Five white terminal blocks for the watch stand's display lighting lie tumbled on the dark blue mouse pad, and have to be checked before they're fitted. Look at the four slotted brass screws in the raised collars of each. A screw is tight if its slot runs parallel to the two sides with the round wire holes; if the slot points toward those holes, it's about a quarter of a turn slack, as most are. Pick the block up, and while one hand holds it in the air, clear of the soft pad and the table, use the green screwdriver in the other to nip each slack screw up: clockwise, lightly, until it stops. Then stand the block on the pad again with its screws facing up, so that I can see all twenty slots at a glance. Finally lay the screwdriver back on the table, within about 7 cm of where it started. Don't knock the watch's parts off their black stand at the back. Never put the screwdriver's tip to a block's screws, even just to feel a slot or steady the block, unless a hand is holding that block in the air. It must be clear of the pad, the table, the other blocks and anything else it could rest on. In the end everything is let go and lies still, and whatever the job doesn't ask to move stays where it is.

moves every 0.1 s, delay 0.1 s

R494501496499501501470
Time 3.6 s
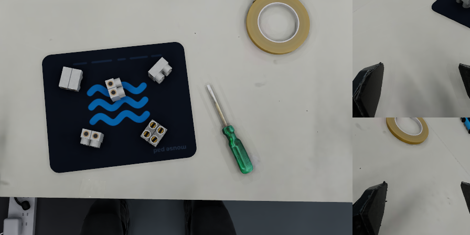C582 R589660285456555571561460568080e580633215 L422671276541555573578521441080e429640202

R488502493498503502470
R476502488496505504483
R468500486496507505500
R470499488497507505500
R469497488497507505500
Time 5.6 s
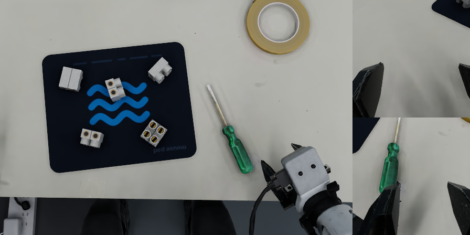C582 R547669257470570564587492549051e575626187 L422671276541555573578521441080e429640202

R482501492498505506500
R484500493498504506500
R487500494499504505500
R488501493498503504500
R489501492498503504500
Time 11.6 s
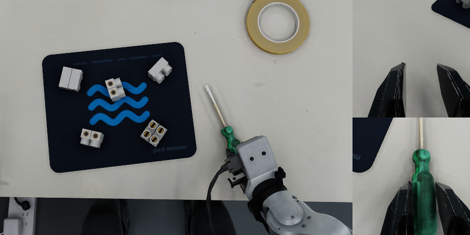C582 R534680262471571564591500541024e582628209 L423670276541555573577523440033e429640202

R492480505498497504490 L521496504505507508500
R486476511495495508490 L530494506508509511500
R481475515492493510490 L535493507509511514500
R475478519489491514490 L540492507511513516500
R474484520486490515490 L542492508511514516500
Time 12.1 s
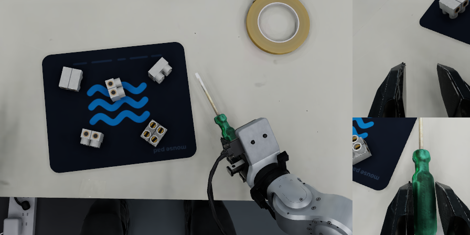C582 R529671267460571558587510548024e583625216 L433668279541554574565540435033e430640200

R484493512489494510490 L528495505507509510500
R483494511488494510490 L528496505507509510500
R479491516487492513490 L532494506509509513500
R484491516491494510490 L526495505507508510500
R486493515489494510490 L528495505507508511500
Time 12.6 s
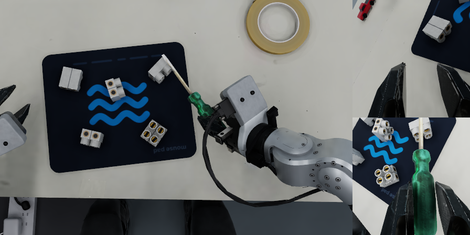C582 R518665276440570539576534556024e580627230 L448665282543552574542560432033e430641201

R480489518488492512490 L532494507508510513500
R484488517491494510490 L526495505507508510500
R488492514491495509490 L527495504507509511500
R487490514492494510490 L532495505508510512500
R486487517494495509490 L541493507510513516500
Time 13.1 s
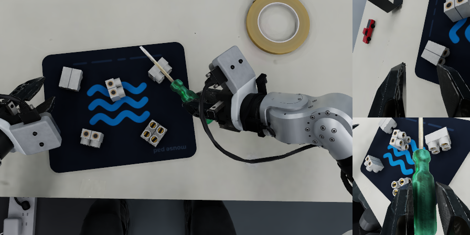C582 R512662280428566523564551557024e575628239 L458662285544552573525571435033e430642204

R492491514495497506490e486505516 L542494507511513516500
R496494509498499503490e490507508 L527497503507508511500
R498492507 L526498503506508511500
R501491507 L530496504508509513500
R499493505 L526496504507508511500
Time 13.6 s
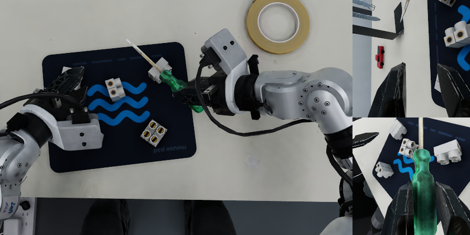C582 R509661283424563516559557557024e571630245 L473659288546551573500582443033e430643213

R498493505 L523499502505507510500
R498493505 L523499502505507509500
R499494504e496506501 L524496503506507508500
R499495503e495507501 L517499501504505506500
R500497502 L514498501503504505500
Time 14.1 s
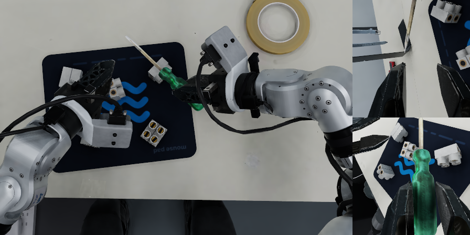C582 R508660284423562516558558557024e570631245 L483657290547551572481585452033e432645221

R502500501 L513498501503504505500
R500501499 L513497502504504504500
L512498502503503504500
L510498502503503503500
L510498502503503503500
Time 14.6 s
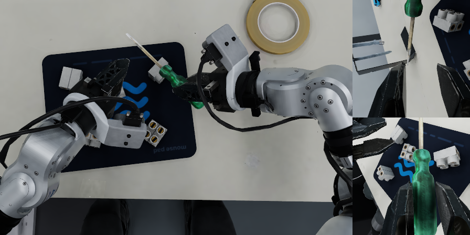C582 R508659285423562517559557557024e569632245 L488656291548551571473586456033e434645226

L510498502503503503500
L509497502503502503500
L506498501502502502500
L503498500
L503498500
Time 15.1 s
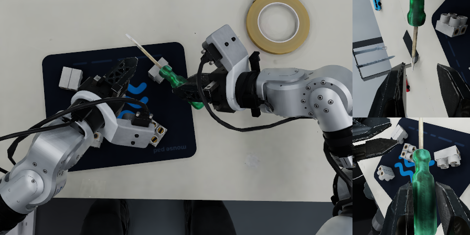C582 R508660284423562517559558557024e569632245 L490656291548552571468586459033e435646228

L502498501
L502498501
L502498500
L502499500
hold
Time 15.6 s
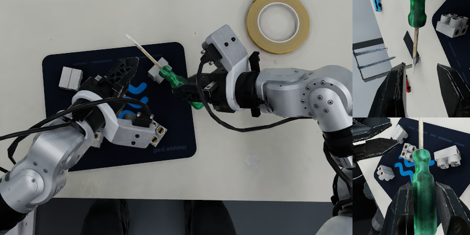C582 R508660284423562517559558557024e569632245 L491656291548552571468586460033e435646228

hold
hold
hold
L505503507
L509505512
L507507512
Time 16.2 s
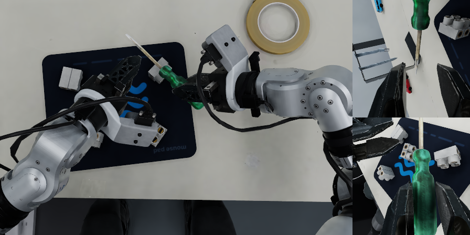C582 R508660284423562517559558557024e569632245 L493656293549550571468586460033e436646229

L505509509
L505508509
L505507509
L504507508
L504506506
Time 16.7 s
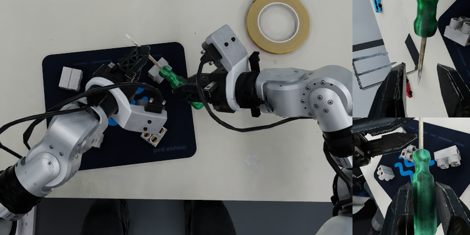C582 R508660284423562517559558557024e569632245 L495659297548551571468586460033e439647233

L503504505
L503503505
L503504506
L503503505
L501502503
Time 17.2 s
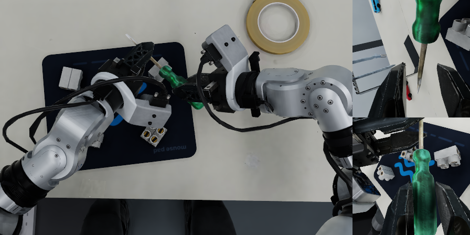C582 R508660284423562517559558557024e569632245 L496661299548552571468586460033e441648234

hold
hold
hold
L501499500500500500468
L501499500500500500468
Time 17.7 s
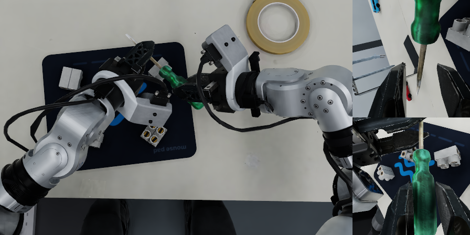C582 R508660284423562517559558557024e569632245 L497661300548551571468586460017e441648235

L500500500500500500483
hold
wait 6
R500499500500500501518
R500500500500500500518
R500500500500500500514
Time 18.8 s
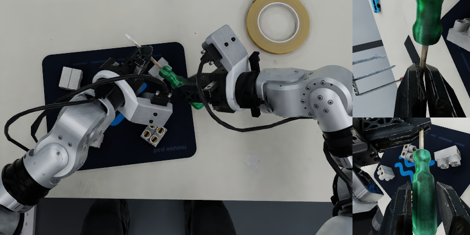C582 R508659284423561517558558557033e569632245 L497661300548551571468586460005e441648235

hold
hold
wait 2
R500500500503501500500
R500500500507501501500
R500499501514503502500
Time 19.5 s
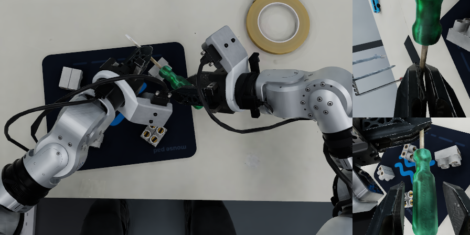C582 R508660284423561519559557558040e570633243 L497661300548551571468586460005e441648235

R501497503520504503500
R500495504524505503500
R499494505526505503500
R499493505526505503500
R498493504526505503500
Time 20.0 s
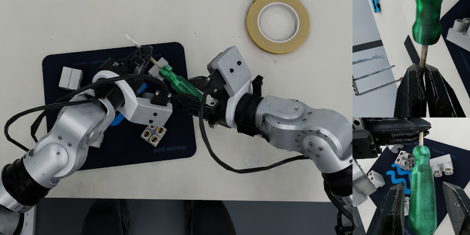C582 R509661284423548541562540568040e573639232 L497661300548551571468586460005e441648235

R498493504526504502500
R498493503526504502500
R498495501526504502500
R497496500525504502500
R497496499525503502500
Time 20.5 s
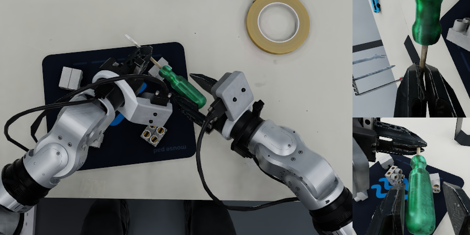C582 R509660286426529560566520572040e572645221 L497661300548551571468586460005e441648235

R498498498524503502500
R498499497520503501500
R497500496515502500500
R496500495508500500500
R496502495503498500500
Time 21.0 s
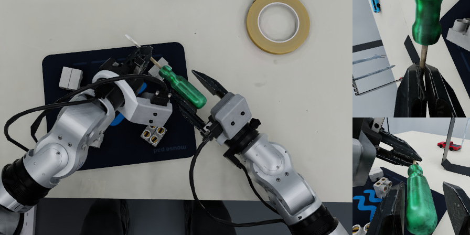C582 R509659287430506571571500570040e567650214 L497661300548551571468586460005e441648235

R496502495
R496503495
R496502495
R496502495
R496501496
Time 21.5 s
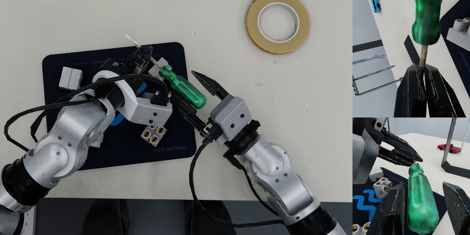C582 R509659286429506570570499571040e567650214 L497661300548551571468586460005e441648235

R497501497
R498500498
hold
hold
hold
R500500500500500500460
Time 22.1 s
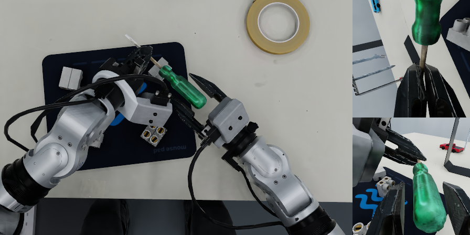C582 R508659285428506570570499572040e567650214 L497661300548551571468586460005e441648235

R500500500500501500460
R500500500500500500476
R500500500500500500478
R500500500500500500478
R500500500500500500478
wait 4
L500499500500500500540
L500500500500500500540
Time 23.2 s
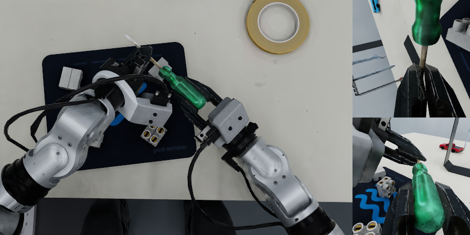C582 R508659285428506570570500572023e567650214 L496661300548551571468586460015e441648235

L501500499500500500536
L502500499500500500516
L502500499500500500505
hold
hold
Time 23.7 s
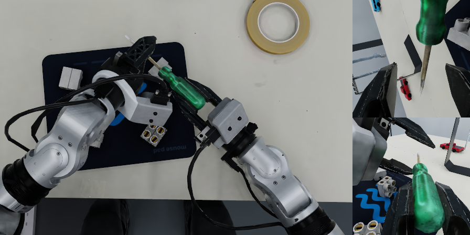C582 R508659285428506570570500572023e567650214 L497661300548551571468586460051e441648235

hold
L497497495500501501500
L494494492500502503500
L489492485500505506500
L487491481500506508500
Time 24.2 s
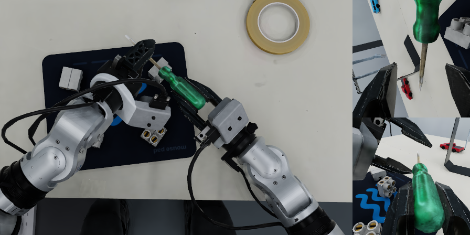C582 R508659285428506570570500572023e567650213 L495659297547553571464585461051e439646233

R503500498499500501490 L485493477500509511500
R505499496497500503490 L485494475500511514500
R513497491495500506490 L485499477499513516500
R519494488493500509490 L488503479499514517500
R528491486491500510490 L489507482499513517500
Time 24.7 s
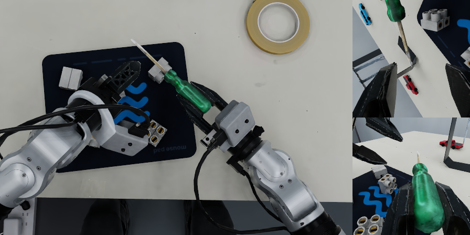C582 R513660282429508570570507571023e569648210 L488658287545564563440574469051e430639230

R532487486491501512490 L489507483499512516500
R528487489493501510490 L491504488499509512500
R529486491493501511490 L490505487499510513500
R533486491491500512490 L489506486500511515500
R526489494493501509490 L490505489500508512500
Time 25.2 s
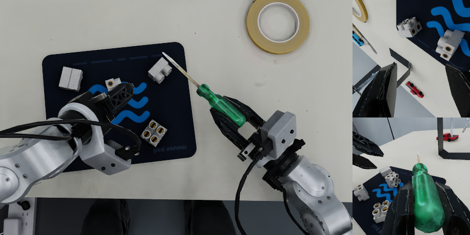C582 R525656277428507569568524569023e575640203 L484660281541573556422559479051e426632229

R520490497494501508490 L491505488499509512500
R518493498494501508490 L488507486499510515500
R514496498493501507490 L485508483499512518500
R509499500494502506490 L485509481499513519500
R505500500496501504490 L485509482499513520500
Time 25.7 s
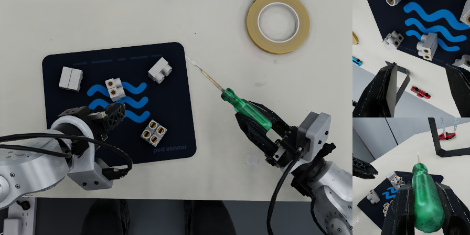C582 R532653275428505569565539565023e578634201 L479662274531582549407538495051e424626229

R503501500 L485509482499513519500
R503501500 L488507488499508513500
R503502500 L488507490499507512500e499500498
R503502501 L489506491499506512500e500502499
R502502501 L489505491499507512500
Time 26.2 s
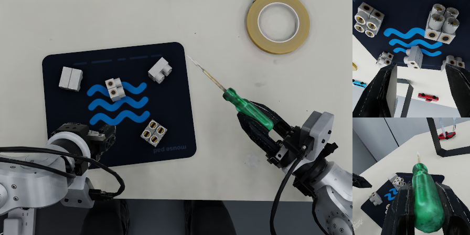C582 R533653275428505569564542564023e578634201 L476665269521587545402519509051e423623229

L491504494499504508500
L492505493499503507500
L492505494499503507500
L491505493499504508500
L491505494499503507500
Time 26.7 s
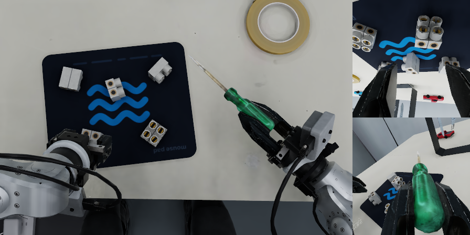C582 R533653275428505569564542564023e578634201 L473666265515589543402507519051e423623229

L492504495499503506500
L492504495498502506500
L493504497498501505500e501503500
L495503498498499503500e501504499
L497503499
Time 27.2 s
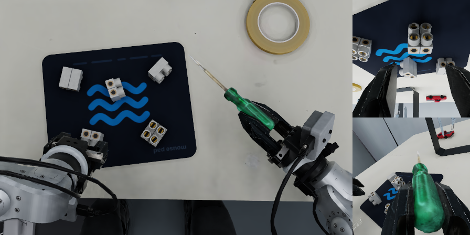C582 R533653275428505569564542564023e578634201 L472666264511590543403500524051e423623229

L496502499
L497502499
L497502499
L497502500
L498501500
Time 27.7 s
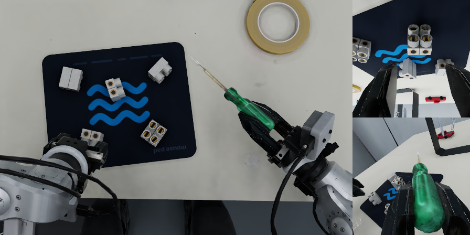C582 R533653275428505569564542564023e578634201 L471667264510590542403500522051e423624229

hold
hold
hold
hold
L501509502
L502517504500499500500
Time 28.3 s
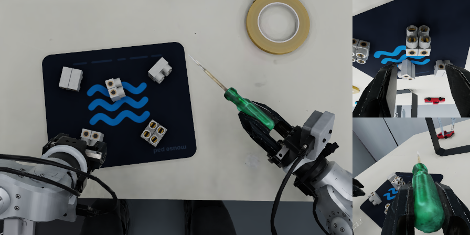C582 R533653275428505569564542564023e578634201 L471667264509590542402500522051e424624229

L502516505
L502514505
L502512504
L502512503
L502510503
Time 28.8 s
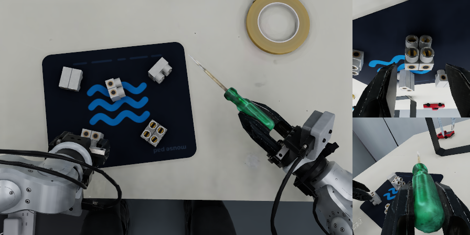C582 R533653275428505569564542564023e578634201 L471674265508591541402500520051e425629229

L503509502
L503507502
L503507502
L503508502
L503507501
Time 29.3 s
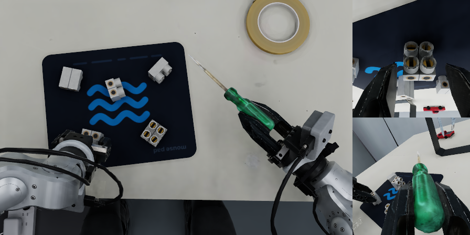C582 R533653275428505569564542564023e578634201 L471678266508591541402499520051e426631229

L502504501
L502501500
L503500500
L503500500
L503500500
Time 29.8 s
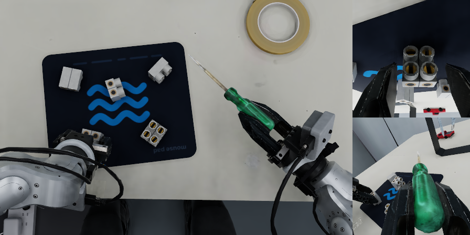C582 R533653275428505569564542564023e578634201 L471679266508591541402499520051e426632229

L502499500
hold
hold
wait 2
L501500500501500500460
L500500500500500500460
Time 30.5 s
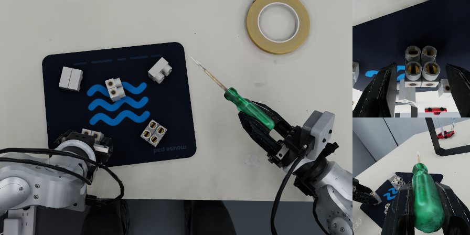C582 R533653275428505569564542564023e578634201 L472679266509591542402500521044e426632229

L500500500500500500464
L499501499499499500469
L499500500500499500469
L499500500500499500469
L499496500500499499490
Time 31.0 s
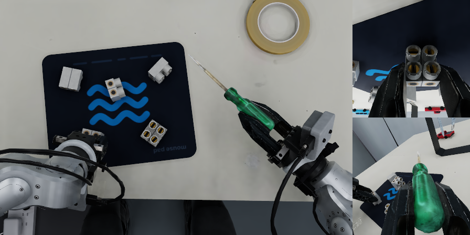C582 R533653275428505569564542564023e578634201 L472678267509590542402500521032e426632229

L500492500501498497490
L501486502502496493490
L502482504503495489490
L502479509504493485490
L503478512505491482490
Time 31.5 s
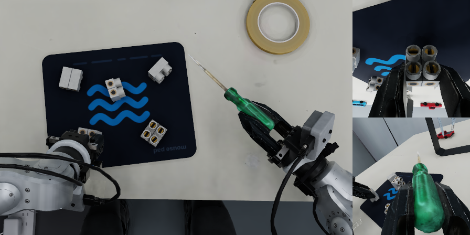C582 R533653275428505569564542564023e578634201 L471674267515588545402509515032e424628226

L503481517506490480490
L503483521507489479490
L502486525507489479490e499507487
L500488528508488480490e501512489
L499489529508488481490
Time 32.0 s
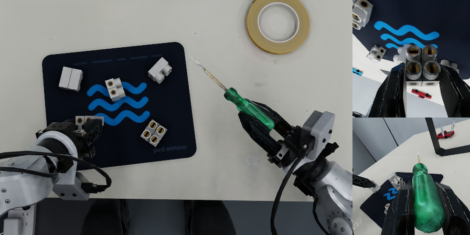C582 R533653275428505569564542564023e578634201 L473669274533577554408539500032e422627219

L498489528508488481490
L498490526507488480490
L497491525507488480490
L497490526507488481490
L497491525507488481490
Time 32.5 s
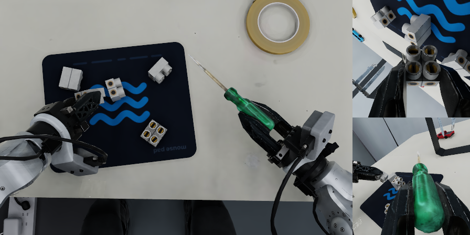C582 R533653275428505569564542564023e578634201 L473666283542562566422562491032e424633216

L497491525507488481490
L496490525507488480490
L496491524507488481490
L497490524507488480490
R495500501 L497490524507488481490
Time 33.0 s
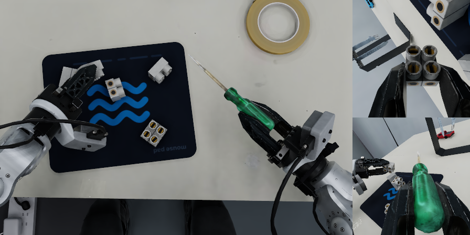C582 R533653275428505569564542564023e578635201 L472663294545540580450585485032e429642216

R490500502 L497491523506489481490
R478501504 L498491523506489480490
R468502506 L498491522506489480490
R461503507 L498492519506490482490
R459505507 L498493517505491485490
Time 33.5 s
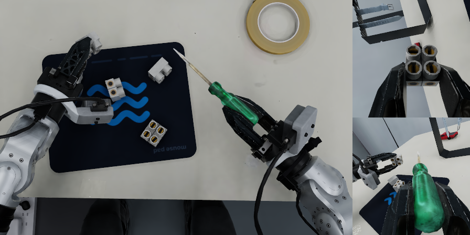C582 R524653278428504570565542564023e575639204 L472661304539521590479597487032e436649218

R462505506 L499493514504493487490
R463505507 L500493512504494489490
R466505507 L501494509504496491490
R470504506 L501494508503497493490
R478505504 L501494506502498494490
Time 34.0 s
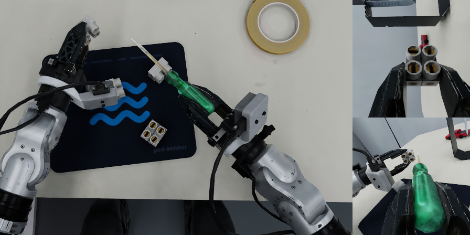C582 R510654282428504569564542564023e570647211 L471660308533512594493599489032e441653220

R482504504 L502494504502498495490
R484502504 L502494503503499496490
R486501504 L502494503503499497490
R488501503 L502494503502500498490
R489501502 L503493503502500497490
